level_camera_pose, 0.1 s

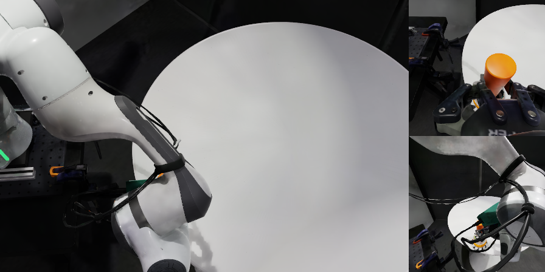R -91 1069 492, -8 64 76, 100 2 8, 39. Camera 1210, 0 86 51, 100 0 0
R477767373492564576600502508039

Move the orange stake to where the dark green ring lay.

R479768373494564576600500507000
